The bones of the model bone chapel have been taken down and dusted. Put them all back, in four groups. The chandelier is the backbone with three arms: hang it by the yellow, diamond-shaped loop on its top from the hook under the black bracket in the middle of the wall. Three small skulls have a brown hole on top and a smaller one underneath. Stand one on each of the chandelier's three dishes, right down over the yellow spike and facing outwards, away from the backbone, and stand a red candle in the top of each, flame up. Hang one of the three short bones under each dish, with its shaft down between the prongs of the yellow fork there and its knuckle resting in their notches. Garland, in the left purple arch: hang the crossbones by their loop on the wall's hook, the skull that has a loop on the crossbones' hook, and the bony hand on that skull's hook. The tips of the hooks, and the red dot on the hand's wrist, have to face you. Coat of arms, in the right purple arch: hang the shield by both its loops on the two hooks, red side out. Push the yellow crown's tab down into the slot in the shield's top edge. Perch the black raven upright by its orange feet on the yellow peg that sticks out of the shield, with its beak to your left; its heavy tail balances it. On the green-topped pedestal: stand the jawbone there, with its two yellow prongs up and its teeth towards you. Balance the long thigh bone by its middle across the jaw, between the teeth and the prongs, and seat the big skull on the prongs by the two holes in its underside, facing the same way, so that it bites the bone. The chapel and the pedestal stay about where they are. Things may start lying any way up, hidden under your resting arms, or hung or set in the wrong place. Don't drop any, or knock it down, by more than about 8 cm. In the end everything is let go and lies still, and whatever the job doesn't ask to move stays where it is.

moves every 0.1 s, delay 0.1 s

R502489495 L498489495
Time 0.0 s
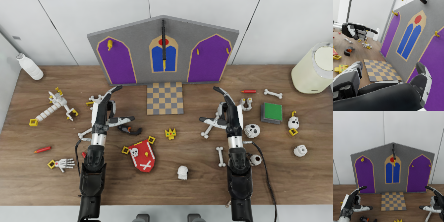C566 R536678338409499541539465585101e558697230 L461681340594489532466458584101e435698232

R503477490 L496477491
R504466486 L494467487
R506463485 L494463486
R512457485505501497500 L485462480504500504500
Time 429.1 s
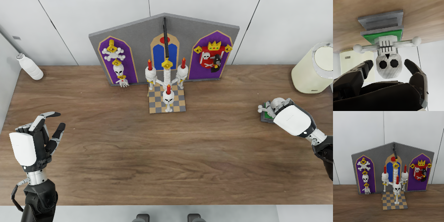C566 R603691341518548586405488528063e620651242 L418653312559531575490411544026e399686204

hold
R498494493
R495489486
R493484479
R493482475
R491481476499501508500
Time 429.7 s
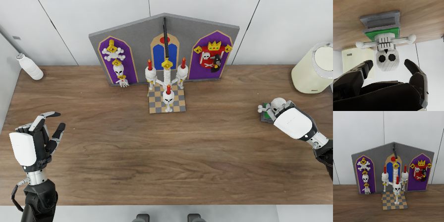C566 R601685335519548586405488528063e623648236 L418653312559531575490411544026e399686204

R488481478499501515500
R488483483498502518500
R488486486498502519500
R489486488498502519500
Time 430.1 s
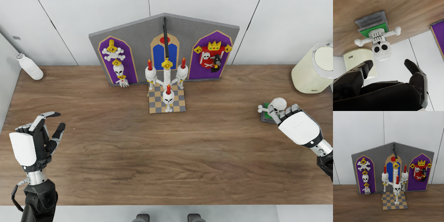C566 R597677329510552585411466531063e626646229 L418653312559531575490411544026e399686204

R488487489498502519500
R488487489498501519500
R487488489498501519500
R487488490497502520500e497512486
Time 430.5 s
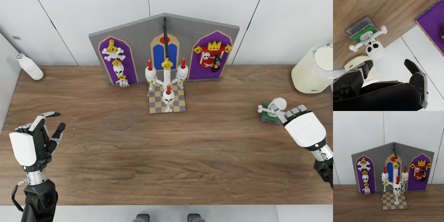C566 R593671326499554584424445535063e626648224 L418653312559531575490411544026e399686204

R487487490498502520500e496513485
R487487489498502520500
R487487489498501520500
R487486489498502520500
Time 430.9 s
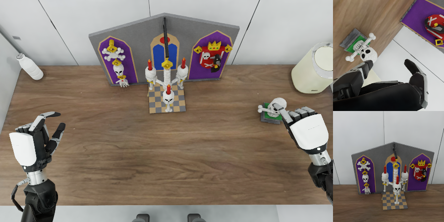C566 R589666323487554583442428538063e625651219 L418653312559531575490411544026e399686204

R488486489498502519500
R488486488499502519500
R488485488499502520500
R488485489498502520500
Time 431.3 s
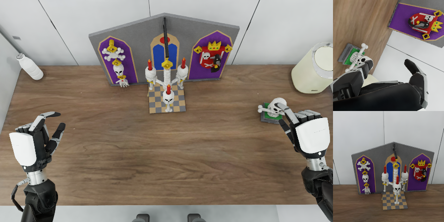C566 R586659319476550583465416541063e623655215 L418653312559531575490411544026e399686204

R487484489499502520500
R487483489499502520500e486524485
R487484489499501520500e483527485
R489484489499502520500
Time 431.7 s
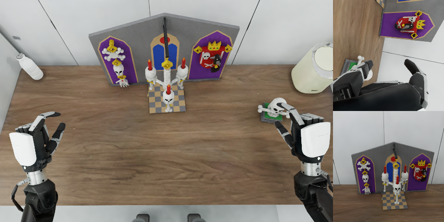C566 R582653316466545583488411543063e619661211 L418653312559531575490411544026e399686204

R490485490499502519500
R489487491499501516500
R490489493500500513500e480523493
R493494496500500508500e484518495
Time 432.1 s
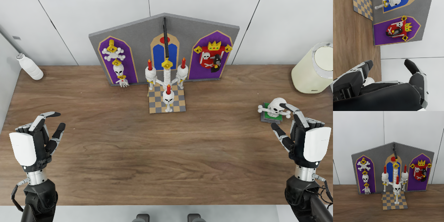C566 R579649313460538583508411545063e614668208 L418653312559531575490411544026e399686204

R497497498500500504500
R498499499
hold
hold
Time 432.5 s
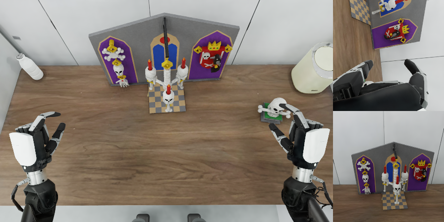C566 R578648313459537583512411545063e612671207 L418653312559531575490411544026e399686204

hold
hold
hold
hold
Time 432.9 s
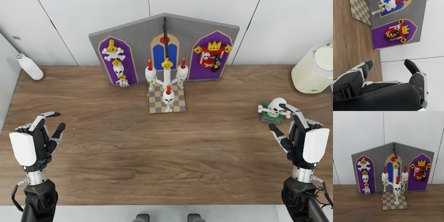C566 R578648313458537583511411545063e612671207 L418653312559531575490411544027e399686204

hold
hold
hold
hold
